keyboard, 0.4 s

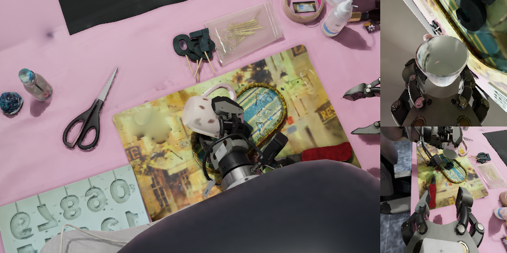R 306 878 218, -89 44 -14, -15 1 99, 65. L 43 920 225, -31 41 86, -43 75 -51, 81. Camera 1005, 0 98 22, 100 0 0

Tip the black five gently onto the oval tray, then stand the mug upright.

R> x1 L> d2 r1 j2 x42
